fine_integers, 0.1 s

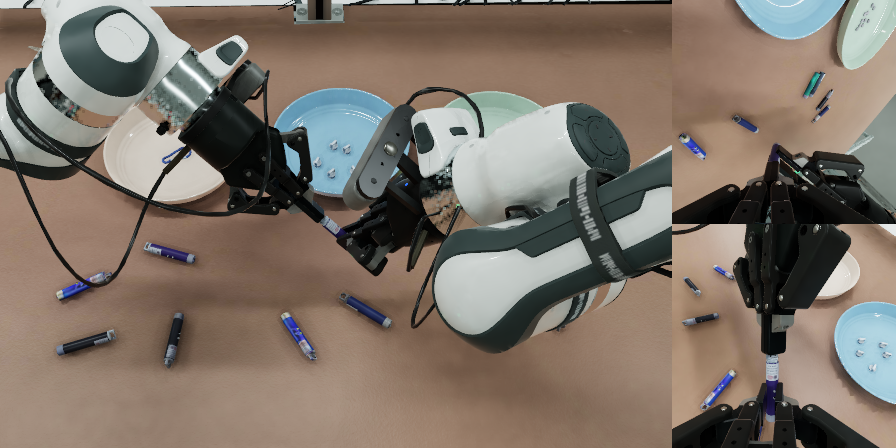R 463 -32 117, 26 55 -80, 91 -42 1, 12. L 484 11 143, -34 -71 -62, 39 -71 59, 2. Camera -8 -2 854, 55 -1 -83, -1 -100 1
46278,-3230,11730,-22716,-14502,-7677,1206,48403,1113,14298,22933,3026,-6186,241

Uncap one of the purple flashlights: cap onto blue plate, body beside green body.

46087,-3455,11513,-22720,-14519,-7677,6,48513,1741,14890,22699,3319,-6409,5
